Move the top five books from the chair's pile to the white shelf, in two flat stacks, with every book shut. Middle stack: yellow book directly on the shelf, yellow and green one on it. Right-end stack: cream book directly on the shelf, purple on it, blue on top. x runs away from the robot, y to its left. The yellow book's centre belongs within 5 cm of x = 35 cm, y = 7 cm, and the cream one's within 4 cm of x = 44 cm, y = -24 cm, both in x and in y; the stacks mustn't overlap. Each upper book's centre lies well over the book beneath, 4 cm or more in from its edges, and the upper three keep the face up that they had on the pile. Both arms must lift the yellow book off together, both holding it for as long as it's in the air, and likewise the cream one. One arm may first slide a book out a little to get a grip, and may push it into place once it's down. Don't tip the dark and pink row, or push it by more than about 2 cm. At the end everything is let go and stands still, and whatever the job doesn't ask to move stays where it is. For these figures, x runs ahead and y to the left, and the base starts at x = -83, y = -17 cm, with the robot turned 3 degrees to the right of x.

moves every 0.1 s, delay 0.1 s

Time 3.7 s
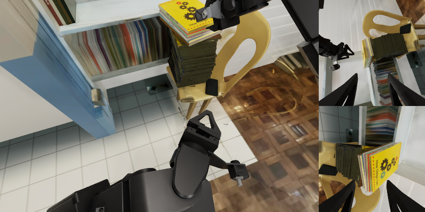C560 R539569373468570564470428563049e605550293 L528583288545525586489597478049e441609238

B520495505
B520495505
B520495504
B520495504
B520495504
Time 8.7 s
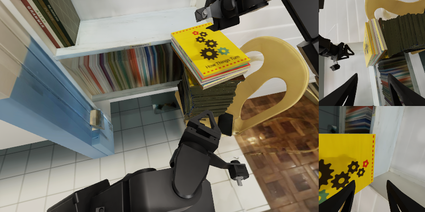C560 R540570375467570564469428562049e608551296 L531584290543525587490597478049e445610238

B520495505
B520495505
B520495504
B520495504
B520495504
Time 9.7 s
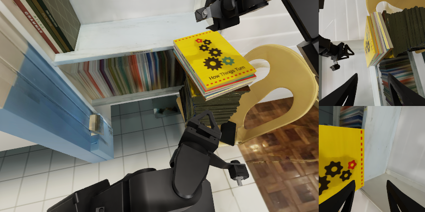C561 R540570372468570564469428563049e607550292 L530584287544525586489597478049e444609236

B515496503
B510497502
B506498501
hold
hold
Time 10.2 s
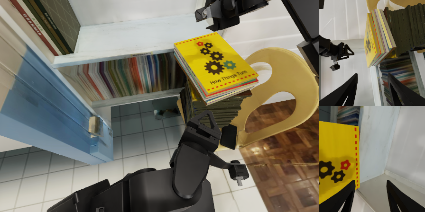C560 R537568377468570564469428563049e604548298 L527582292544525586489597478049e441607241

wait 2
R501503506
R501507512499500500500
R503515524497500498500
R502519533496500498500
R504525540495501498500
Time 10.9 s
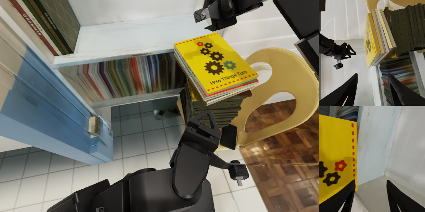C560 R537571383467571562467429563049e602546300 L527582292544525586489597478049e441607241

R507529544495502497500
R509530536494503497500
R509526528495503497500
R508525517497502498500
R508525510498502498500
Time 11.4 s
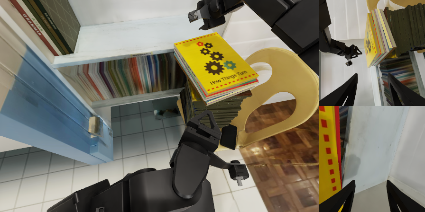C560 R537583400469575558465434567049e591538309 L527582292544525586489597478049e441607241

R506523503
R503523499
R501517497
R501515495
R500510497
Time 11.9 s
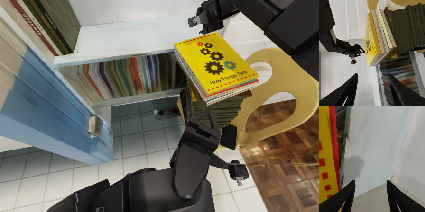C560 R539589402471575559466434567049e588538310 L527582292544525586489597478049e441607241

R500507498
R500507498
R500506498
R500506497
R500505498
R500503499
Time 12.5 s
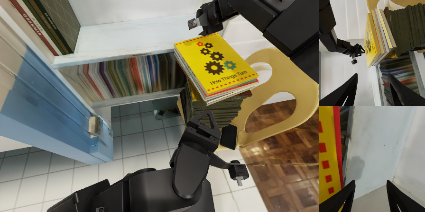C560 R539590402471576558465435568049e588539310 L527582292544525586489597478049e441607241

hold
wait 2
R501501492
R502501483
R501503473
R508508467
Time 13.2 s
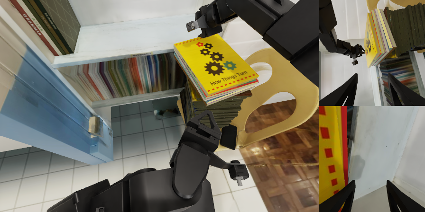C560 R538591399472576559465435567049e590541308 L527582292544525586489597478049e441607241

R510509465
R511509463
R510510468
R509511473
R508499481
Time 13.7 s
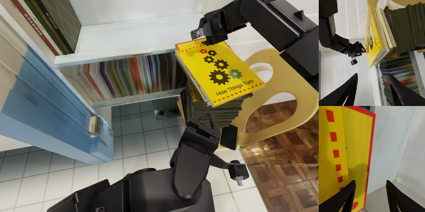C560 R540589387470574560466433566048e601548300 L527582292544525586489597478049e441607241

R508487485497500500500
R514476480501499502500
R520466474505497504500
R533473460511495506500
R538484448514493508500
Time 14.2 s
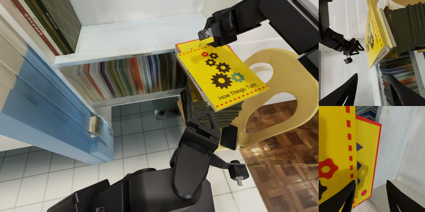C560 R544583377465573559466431564048e610549292 L527582292544525586489597478049e441607241

R541497433513491507500
R541497431514491507500
R539490431515490508500 L504505502502498499500
R540493431514491507500 L507509504504497499500
R540495431513492507500 L514525503505497500500e496498504
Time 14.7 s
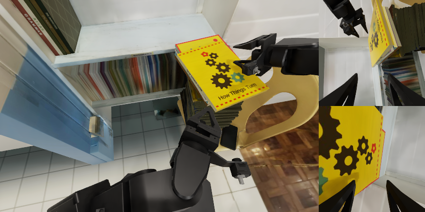C560 R563581348444548568474412540048e636545257 L528579293543520588494598481049e441607241

R539497431512491507500 L517533506507495500500
R536503439511492506500 L519541508508495502500
R533510449510494505500 L518542510508494502500
R527526466510497508500 L519538514505496502500
R524544478509500509500 L520530518503497502500
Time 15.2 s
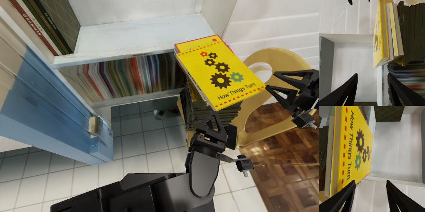C560 R578580319427518566487402512048e645528235 L535589297534503594502600496049e443607243

R513546497508503510500 L518515524503498502500
R502542509506503509500 L515509527
R495517522505502505500 L512504528
R493501532503502500500 L511503529
R491486532504500499500 L510503524
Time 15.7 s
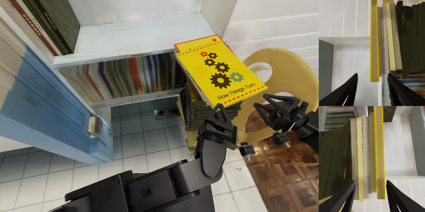C560 R579598318426501568501400503048e640550233 L542594307533500594500600500049e450607249

R493487528503501500500 L507503520
R494492516 L503505511
R498493508 L501504506
R502494505 L501504503
R502494505 L501504502
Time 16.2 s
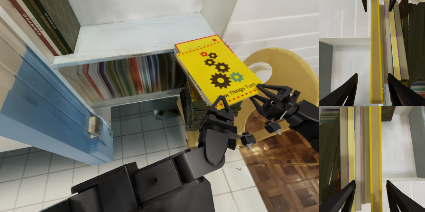C560 R576596325426500568501400501048e638553237 L544593312533499594500600501049e452606252

R502494505 L501504502
R502495504 L501504502
R502497503 L501502502
R502498502
R501498501
hold
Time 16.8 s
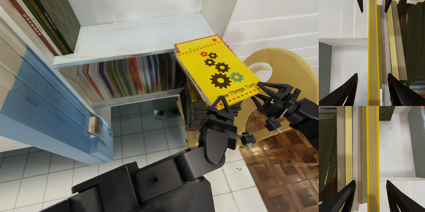C560 R576595326427500568501400500048e638553237 L545594313533500594500600500049e453606252

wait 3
R500499500500500500460 L500500500500499500460
R500499500500500500460 L500500500500499499460
R499499500500500500466 L500500500500500499465
R499502499499500500486 L499500500500500500485
R500501499499500500486 L499499499500500500486
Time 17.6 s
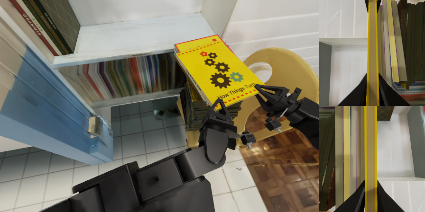C560 R576594326427499568501400499015e639552237 L545594313532500595500600500015e453606253

R500501499499500500486 L499499499500500500486
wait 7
R500495499 L500494500499500499490
R500488499497500499490 L500487500498500499490
R500473499495500498490 L500473500495500498490
R500460499494499497490 L500461500494500496490
R491451504495499496490 L491453506494500494490
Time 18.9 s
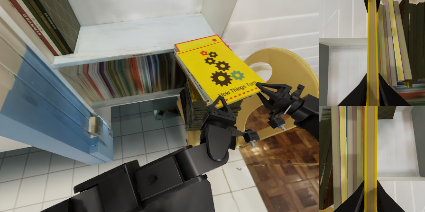C560 R576591326428506569499400508015e640548237 L545590313533507594499600493015e454605254

R482444511496499496490 L481447513495501494490e501493519
R465451522499500498490 L465453525498501494490e480490526
R453460530503500500490 L453461533502502495490
R442471534504500502490 L441472537502502497490
R438477535503501503490 L437477539502501497490
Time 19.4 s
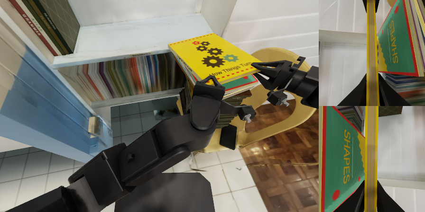C560 R564578335431521569492403521015e641542243 L532577323537517591504598480015e448602260

R440476535502501502490 L437476540502501497490
R441475536502501502490 L438476540502501498490
R440477536502501502490 L438476541502501498490
R441481537502502502490 L438481541502501499490
R441487538501502502490 L438488543501501499490
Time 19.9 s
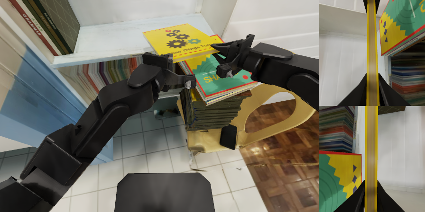C560 R536573351435524572492404525015e625561265 L504573341544520588506597475015e423595264

R442491539500502501490 L439493544500500500490
R443495539499502501490 L440498545499500500490
R443497540499503501490 L440500546499500500490
R443501540499503501490 L439504546499500500490
R443503540499502501490 L439506545499500500490
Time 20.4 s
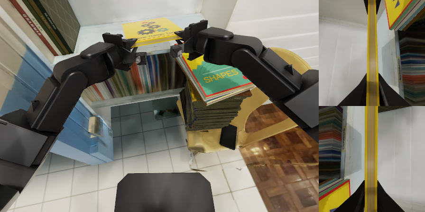C560 R509575368439528574492405529015e600568288 L476575360549523584507595471015e403583265

R445504539499503501490 L441507544499500500490
R448504538499503501490 L443507543499500500490
R456502532499502501490 L452505537499500500490
R464499529500502500490 L460503532
R473499524 L469502526501499501490
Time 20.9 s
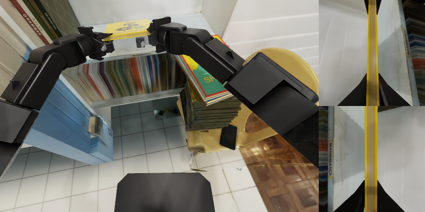C560 R486582384443532576492406534015e575568301 L453582377553525581507594466015e395573268

R477500521501502501490 L473503523500499501490
R484505519 L479507521
R486507519 L483511521
R492507517 L489511518
R497507515 L494509516
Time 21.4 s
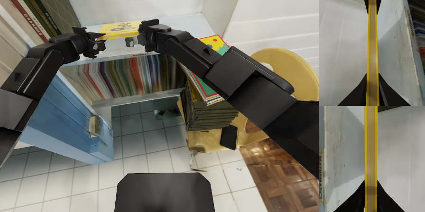C560 R477587392444532576494406535015e563566304 L444587385554526580506594465015e396570272

R499503510 L497505510
R500501505 L497502505
R500500502 L497500503
R500500502 L497500503
R499500502 L497501502
R500500502 L497500503
L498501502
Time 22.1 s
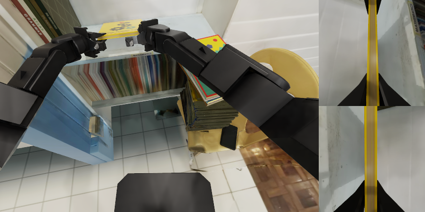C560 R476588394444531577493406533015e560565306 L443589388554525581507594467015e397570275

L498500502
L498501501
L498500501
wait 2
R500502501 L499504501
R500505501 L499507501
R500509498496500499514 L499512498496500499514
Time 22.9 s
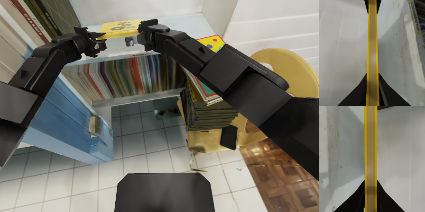C560 R476589395444531577494406533015e560565306 L443589388553524581506594467015e398570275

R501512495493500498512 L499515494493500498512
R501517495489500498524 L500520494489500498524
R498514497488500499515 L505516495488502496515
R497514500488500499519 L506515498488502496518
R494509502489500499512 L507511502489501496511
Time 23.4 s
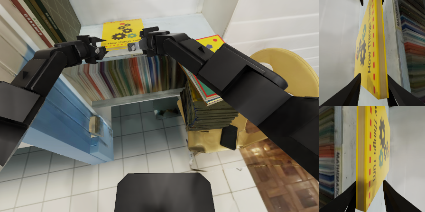C560 R478600393447547570489414549041e558564306 L441600386552539576509586450041e398570276

R495507502490500500506 L509508501492502496506
R495507502492500500500 L510508500494502496500
R496501497496499501500 L510502496497502497500
R496496493 L511499493499502498500
R498495487 L513497487500502498500
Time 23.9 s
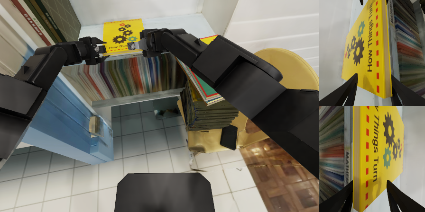C560 R478605393448558564487421560049e555561308 L440605387553546571512579440049e399568278

R497492483 L512496482501503498500
R502494481 L514495477501504498500
R503491481e521509493 L512493477500503499500
R501478481e521505495 L509480475502503498500
R502470480503498500500 L506470472503503498500
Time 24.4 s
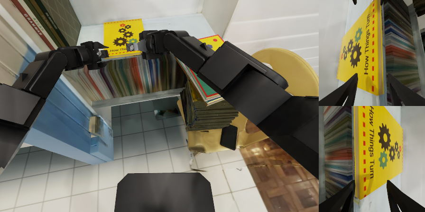C560 R478602387448558563488422562049e560564306 L443605380553547570513577438049e397571273

R501457475502498501500 L513470460505503501500
R504448471501498502500 L526470451506504501500
R527455491502498499500 L550477444507506501500
R549471509501498495500 L561483445509505503500
R570487526499502491500 L569485444510506502500
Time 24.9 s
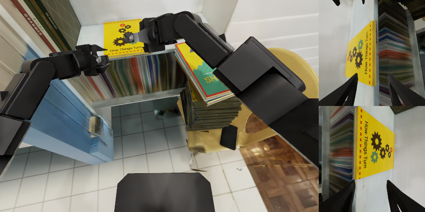C560 R484587378449561561483424562049e569563305 L449596363548546575511581443049e393576260

R573488534500503491500 L574485443510507500500
R570495533498502490500 L573485443509506500500
R570501531497502489500 L571488441508506501500
R568503529497503489500 L572487441509506501500
R567503528497504489500 L570486441509506500500
